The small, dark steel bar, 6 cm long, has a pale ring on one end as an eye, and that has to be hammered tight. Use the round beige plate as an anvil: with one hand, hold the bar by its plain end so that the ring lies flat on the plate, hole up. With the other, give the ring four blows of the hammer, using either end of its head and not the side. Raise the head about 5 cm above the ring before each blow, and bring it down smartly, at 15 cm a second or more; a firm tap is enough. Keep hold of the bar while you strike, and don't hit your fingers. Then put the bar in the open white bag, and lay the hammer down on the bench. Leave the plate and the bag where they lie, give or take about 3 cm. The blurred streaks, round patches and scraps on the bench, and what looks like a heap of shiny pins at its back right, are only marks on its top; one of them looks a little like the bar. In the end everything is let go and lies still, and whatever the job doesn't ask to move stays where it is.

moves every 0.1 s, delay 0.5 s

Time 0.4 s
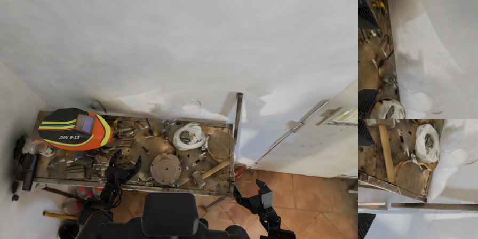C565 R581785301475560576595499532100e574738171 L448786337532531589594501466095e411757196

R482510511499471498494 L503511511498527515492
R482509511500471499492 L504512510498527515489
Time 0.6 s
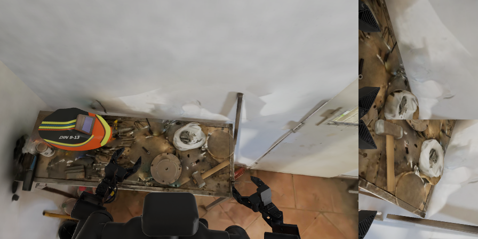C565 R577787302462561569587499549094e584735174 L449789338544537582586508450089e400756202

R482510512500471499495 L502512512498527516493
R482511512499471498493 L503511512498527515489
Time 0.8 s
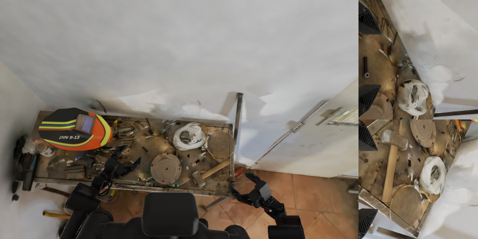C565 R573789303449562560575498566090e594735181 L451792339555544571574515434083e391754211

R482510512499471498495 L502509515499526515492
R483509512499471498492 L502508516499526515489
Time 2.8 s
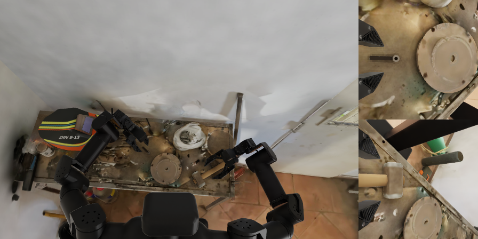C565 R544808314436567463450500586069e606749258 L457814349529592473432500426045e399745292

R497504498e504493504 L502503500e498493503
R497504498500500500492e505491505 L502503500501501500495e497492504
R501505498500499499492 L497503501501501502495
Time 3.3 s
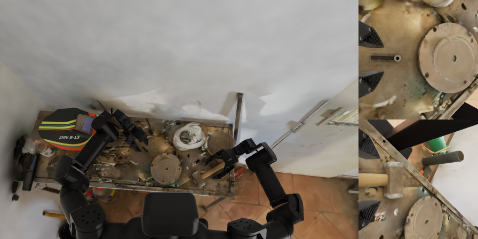C565 R544808314436567463450500587069e606748258 L456814350529592474433500426041e399745292

R497504498500500500495 L502503500500501500495
R497505498500500500495e502495505 L502503500501501500495e499495503
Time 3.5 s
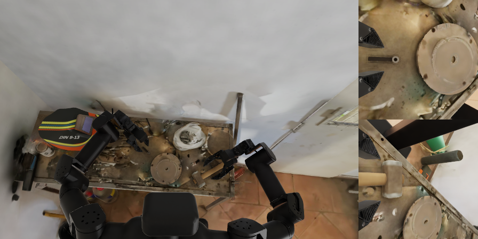C565 R543809313436567463450500587068e607748259 L457815350529592474432500426040e399744293

R496505498e502494505 L502504500e498494503
R500504499 L498502501
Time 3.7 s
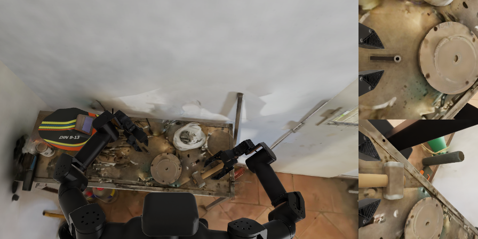C565 R543810313436567463450500586063e607747259 L457816350528593474432500427036e399743293

R499504500 L499502501500500501495
R498504499 L500503501500500500495
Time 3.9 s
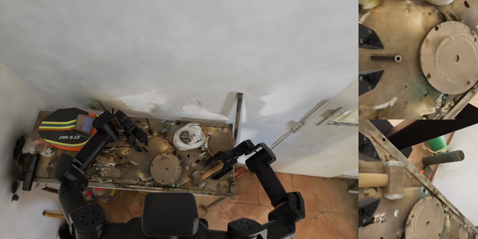C565 R543811313436567463450500587061e607747259 L457816350527593474432500427035e399743293

R497505499 L501504500
R497504498 L502504500
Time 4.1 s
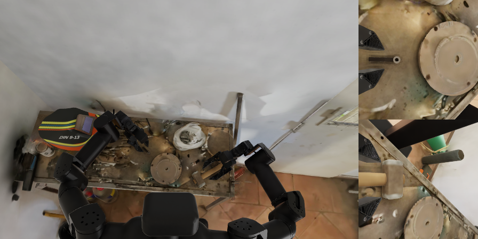C565 R542812313436567463450500587058e607746260 L458817350528593475432500427032e399743294

R497505498499500500492 L502504499
R497505498499500500492e500497504 L502504499500501501500e500496503
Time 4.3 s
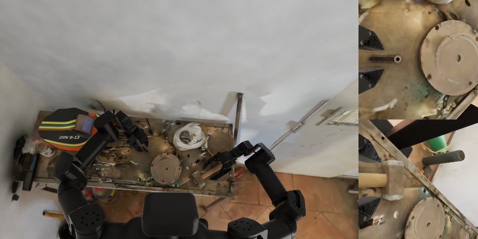C565 R542812312436567463450500587057e608746260 L457817350527593475432500427031e399742294

R496506498500500500494e500497504 L501505499e500496503
R499504499 L499502501
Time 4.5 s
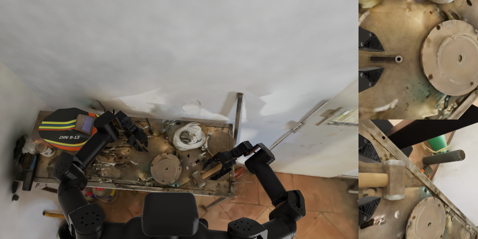C565 R542813313436567463450500587057e607746260 L457818350527593475432500427027e399742294

R499504499500500500495 L499503501
R500500500 L500500500
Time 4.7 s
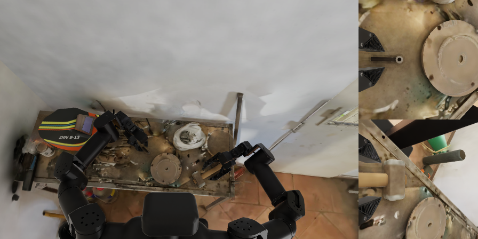C565 R542814312436567463450500587056e607746260 L457819351527593475432500427027e399742294

R500500500 L500500500
hold
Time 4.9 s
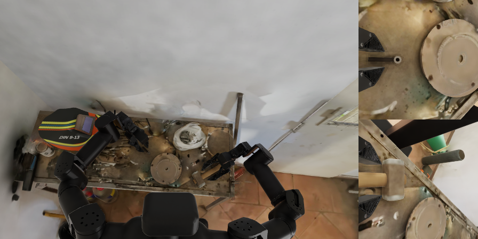C565 R540815312436567463450500587051e607746261 L458820350526593475431500427027e399742295

hold
hold
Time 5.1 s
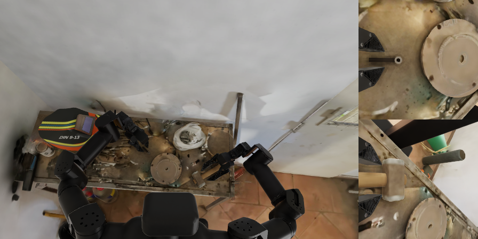C565 R540816312436567463450500587049e607746261 L457820350526593475431500428027e399741295

R499501500
R498502499
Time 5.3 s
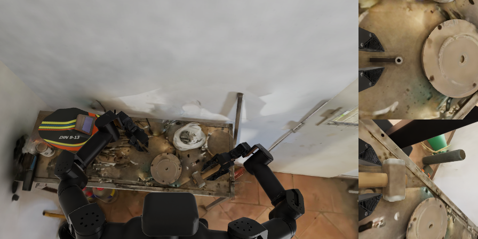C565 R541816312436567463450500587046e607746261 L457820351526593475431500427027e399741295

R497503499500500500460 L500500498500501500473
R498503499500500500460 L500500498500501500473
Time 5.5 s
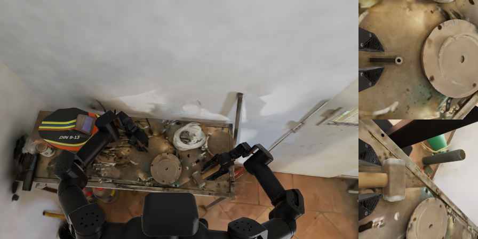C565 R541816312436567463450500587046e607746261 L457820351526593475431500427027e399741295

R498502499500500500465 L499501498500500500483
R499502499500500500476 L499501499500500500493
R499499499500500500476 L499500499500500500493
R499496499500500500476 L499498499500500500493
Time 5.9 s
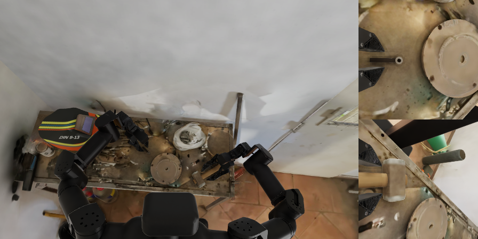C565 R540816312436567463450500587041e607746261 L457820351526593475431500428022e399741295

R499488499 L499492499
R499479500 L500485499
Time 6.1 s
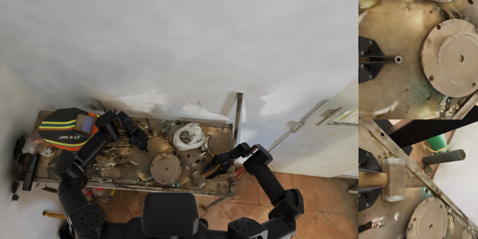C565 R540816312436567463450500587025e607746261 L458819350526593475431500428008e399741295

R496477503507503500490 L504483496501494500493
R495479505513507499490 L506484492501489501493
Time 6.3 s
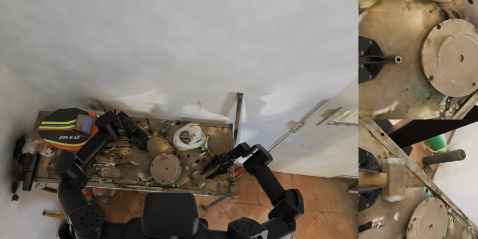C565 R540816312436567463450500587025e607746261 L457819350526593475431500428008e399741295

R494485502520510498490 L508490482501485501493e476494484
R491490500524512497490 L511495477501481501493e476496480
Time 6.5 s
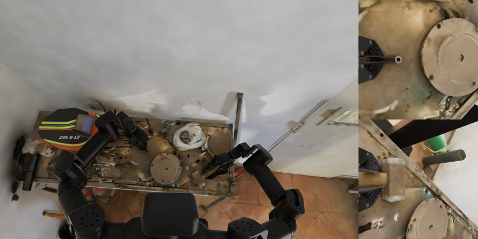C565 R540816311436567463451501587025e608745261 L457819350526593475431500428008e399741295

R490491497525513497490 L510498472500480502493
R489492496526513497490 L512499471500479502493
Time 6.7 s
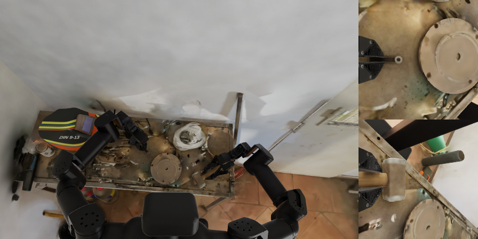C565 R540813311436568465452500587025e610743259 L457816349526593475432499427008e397740294

R488492495526513497490 L512498472501479502493
R486492494525513497490 L513498472501480501493
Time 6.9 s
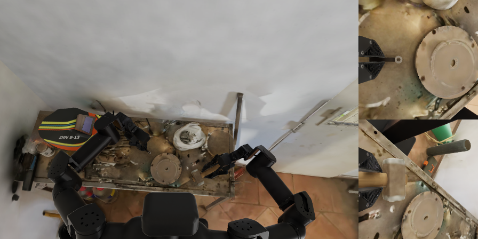C565 R539810313435572478458490590025e615738254 L459814348527594479440499420008e393739291

R485493492525513498490 L513498472501480501493
R483493492525513498490 L514498471500479502493
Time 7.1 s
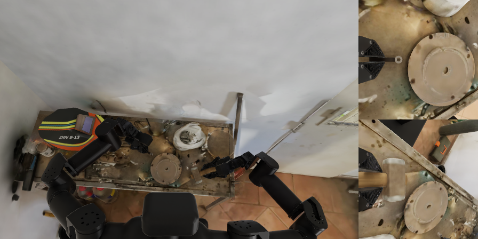C565 R537808314435576499467473591025e620731246 L461813344529594484453499411008e389739288

R483494492524513498490 L516497472500481501493
R480493493525514500490 L518497474501483500493
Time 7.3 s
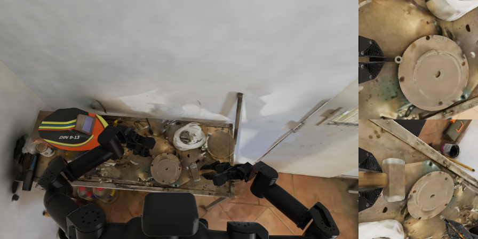C565 R536807316439576522476456586025e624723240 L463813339529595489469498405008e387740284

R480492495525514500490 L514501481501487500493
R480494494525514500490 L512504486500492499493
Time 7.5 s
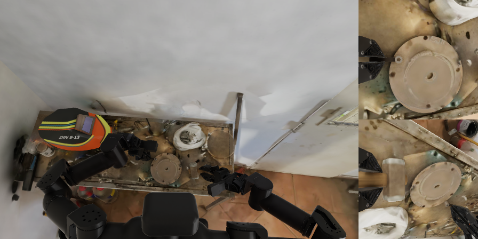C565 R535806316444571543484440578025e625718237 L465813334529596495485499401008e386742282

R483494497526515499490e454566468 L506506494500496499493
R484495497526515499490e446561469 L504509495
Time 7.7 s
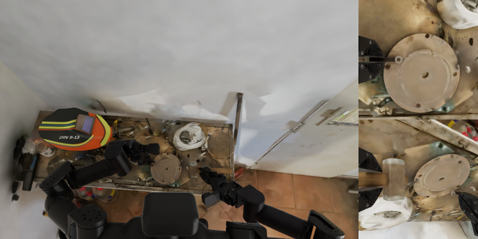C565 R534805316452562562489426566025e624721234 L467813329527596499502499400007e388745281

R487494498526516499490 L502507498
R488493500527515497490 L501504499
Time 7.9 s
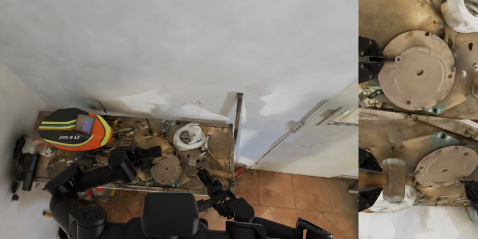C565 R531804316460549578493414551025e621731230 L469812324526597504514500401007e391749280

R487491501528515497490 L501502500
R489490502528516497490 L501502499
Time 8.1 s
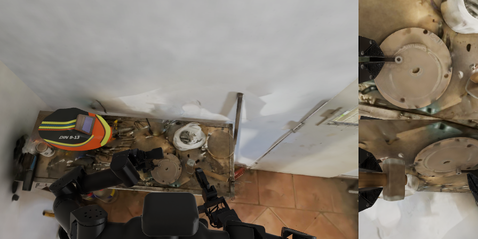C565 R529803316470533589497406534025e613744225 L470813323526596506519501402007e393752279

R491490503528516497490
R491491502528516496490
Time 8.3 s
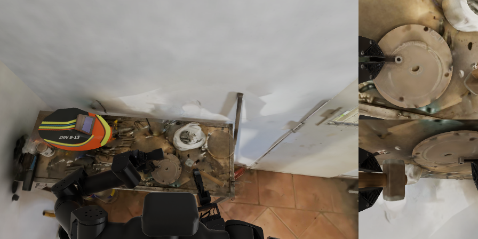C565 R526802316480516597498401516025e602756219 L471815322526596505519500402008e394754277

R491491502527517496490 Le503505496
R491496504525517497490 Le503506496
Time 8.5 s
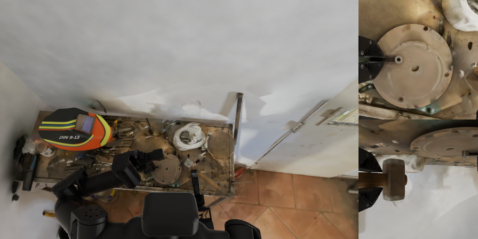C565 R524801315491497600497400497025e589765215 L471815322526596505519500402008e394754277

R500500500500500500490 L500500500
R500500500500500500490 L500500500
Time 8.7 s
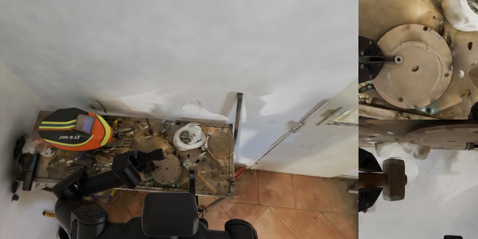C565 R522800315502477597494403477025e575772214 L471815322526596505519500402008e394754277

R509503502
R508502501
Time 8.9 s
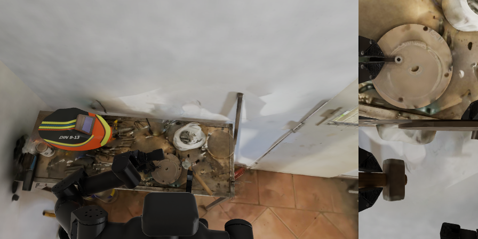C565 R520797315510460591490409461025e562775215 L471815322526596506519500402008e394754277

R507502501
R505502500
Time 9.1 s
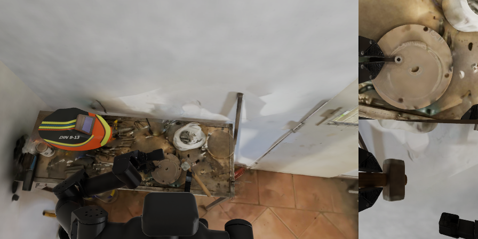C565 R519794313512449585487414451025e557776216 L471816322526596505519500402008e395755276

R505502500
R505502501
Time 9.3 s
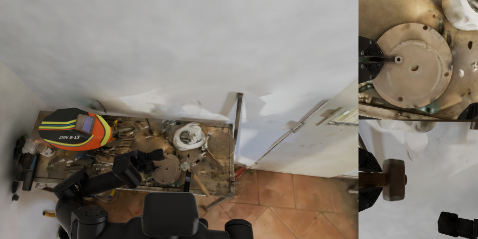C565 R519794313512450585488414451025e556776216 L471816322527596505519499402007e395755276

R505502501
R505498500
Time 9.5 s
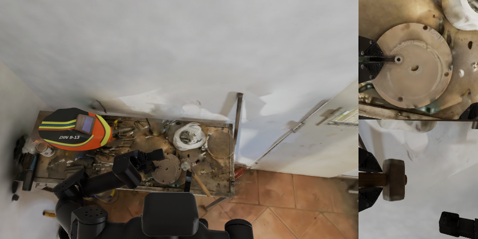C565 R519794313512449585488414451025e557776216 L471816322527596505519500402007e395755276

R505494499
R503485498
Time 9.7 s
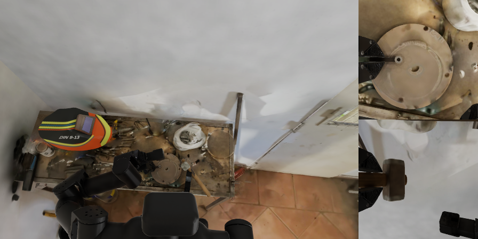C565 R519794313512449585488414451025e557776216 L471816322526596505519500402007e395755276

R500475497500498500490
R499473499495493501490
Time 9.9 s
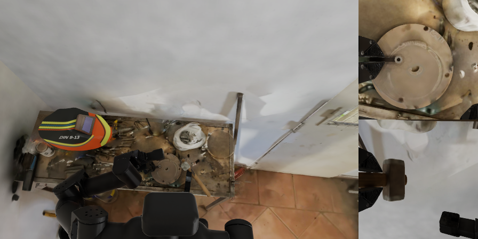C565 R519794313512449585488414451025e557776216 L471816322526596505519500402007e395755276

R501478500490488501490
R502483502485483501490
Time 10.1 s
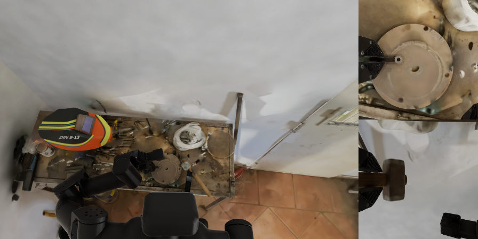C565 R520795314513450586487413452025e558776216 L471816322526596505519500402007e395755276

R503484505481479501490
R504484506480478502490
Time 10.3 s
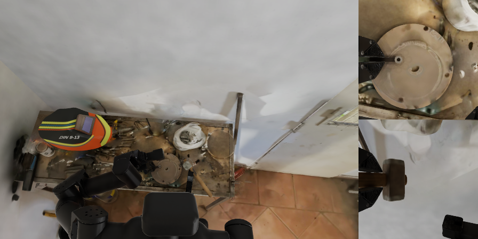C565 R521793313512452587487412454025e561776215 L471816322526596505519500402007e395755276

R504482506481478502490
R506485508480482505490
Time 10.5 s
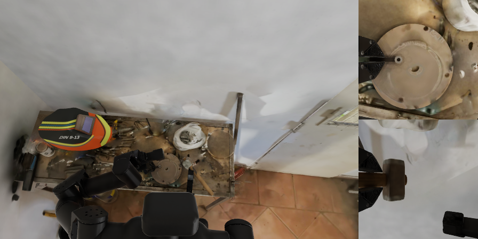C565 R521790314508460591490409460025e568774214 L471816322526596505519500402007e395755276

R508488509479486507490
R510491511478490510490
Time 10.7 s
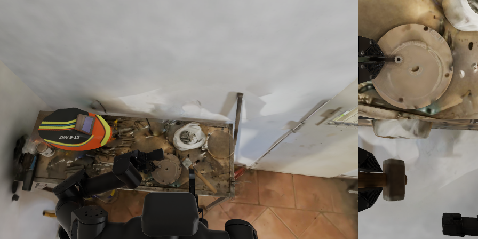C565 R522790315496475597495403474025e582769215 L471816322526596505519500402007e395755276

R511492512477494512490
R511492513477495513490
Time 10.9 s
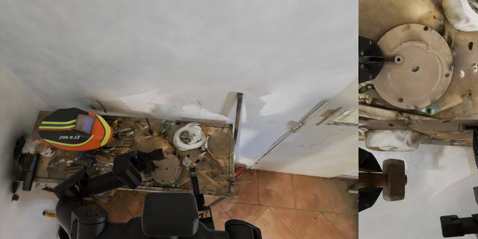C565 R522790315480492598499400492025e598760219 L471816322526596505519500402007e395755276

R510492514477495513490
R511493516477495512490
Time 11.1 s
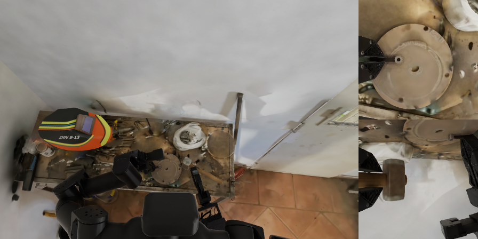C565 R523791316468510594503401512025e610749223 L471816322526596505519500402007e395755276

R511495517477495512490
R512499517477497511490
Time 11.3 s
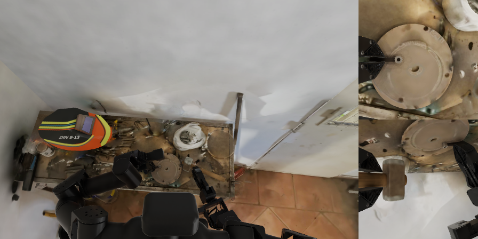C565 R526794316462527588509406533025e617738227 L471816322526596505519500402007e395755276

R513503517476499510490
R511506515475499511490
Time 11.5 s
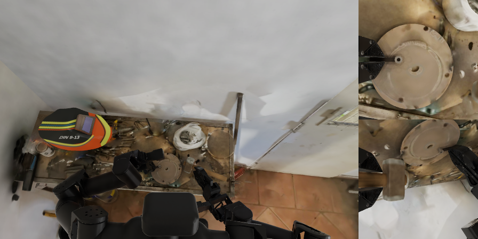C565 R528796316456542579517417554025e622728230 L471816322526596505519500402007e395755276

R509507515475500511490
R507510515478501510490
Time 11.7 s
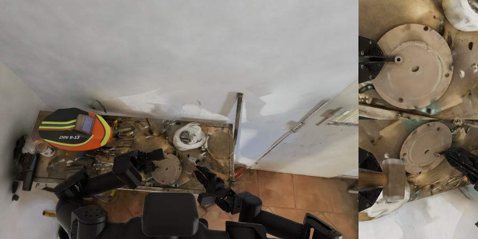C565 R529798317449554567522433571025e625720233 L471816322526596505519500402007e395755276

R506512514481501508490e488538508
R503514511489501505490e489533504
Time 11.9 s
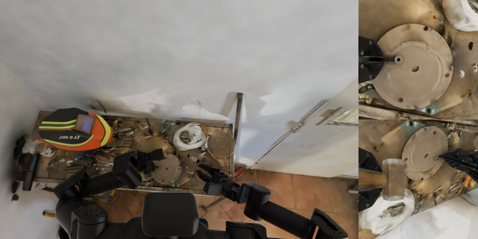C565 R532801318443563553525451584025e625717235 L471816322526596505519500402007e395755276

R499514510496501504490
R497511504499500503518
